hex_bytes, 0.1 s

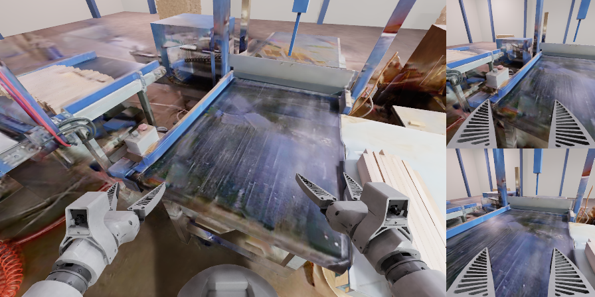R 272 409 300, -3 33 94, 100 2 2, 119. L -233 429 283, 1 38 93, 100 0 -1, 119. Base. Head 0 44. Camera 623, 0 70 71, 100 0 0

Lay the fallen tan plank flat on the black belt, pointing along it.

80080080080080080002A800800800800800800025830814821800800
